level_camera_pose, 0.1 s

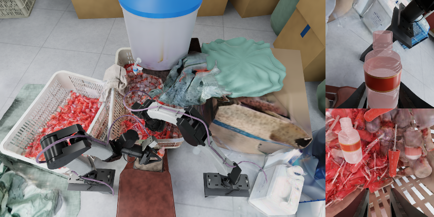R 5 968 433, 28 96 7, 91 -24 -34, 22. L -2 894 253, 90 42 -14, 15 -59 -79, 29. Camera 1324, 2 86 50, 100 -2 0
R501742358528596507591476466022 L499724313590542486515441421029

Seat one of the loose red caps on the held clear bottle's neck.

R505745357534594504588469465023 L499724313590542486515441421000
